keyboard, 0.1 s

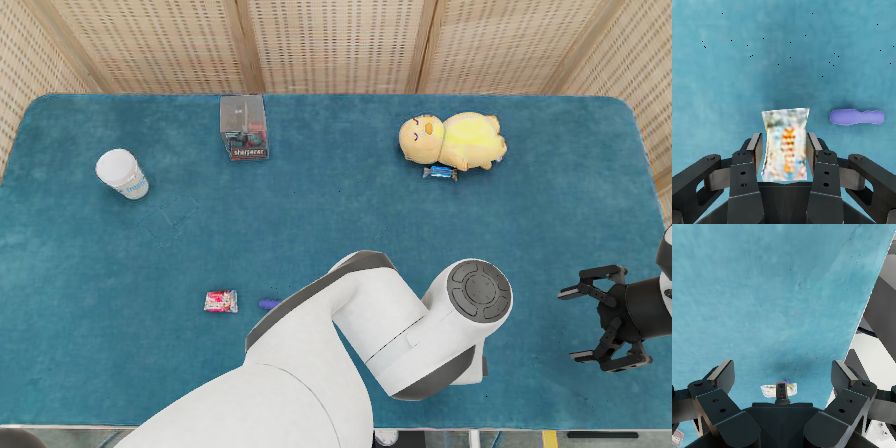R 351 707 105, -50 86 -6, -2 -8 -100, 85. L 150 785 104, 3 100 0, -100 3 -1, 39. Camera 858, -2 93 36, 100 2 0

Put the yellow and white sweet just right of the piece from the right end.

L> f9 x39
